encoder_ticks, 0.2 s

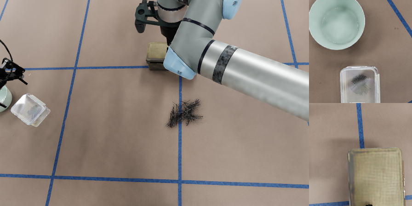R joints 39 -24 54 -81 116 -22, 599 11 88, 1 0 -100, 99 -12 0, 0. L joints -53 -89 -109 -105 -124 -105, 436 501 124, 0 0 -100, 84 -54 0, 87. Camera 160 -4 706, 38 11 -92, 3 -99 -10
2488,1771,2665,1125,3364,1798,0,1447,1034,808,856,637,849,87

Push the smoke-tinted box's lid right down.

2481,1767,2655,1139,3361,1801,0,1447,1034,808,856,637,849,88
